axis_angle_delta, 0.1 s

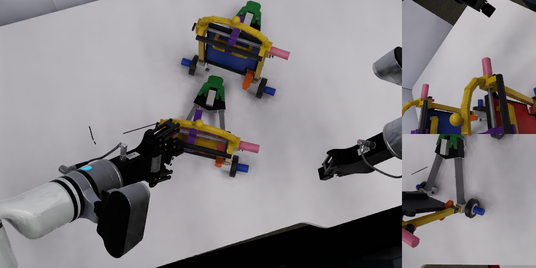R 250 -182 185, -3 57 -82, -23 -80 -55, 0. L 349 39 218, 29 -73 -62, -62 35 -70, 8. Camera 163 50 978, 25 -7 -97, -27 -96 0

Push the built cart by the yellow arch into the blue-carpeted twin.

left position: 0.3 0.0 0.1; rotation: 0.10 -0.15 -0.98 1.3; gripper: 0.0
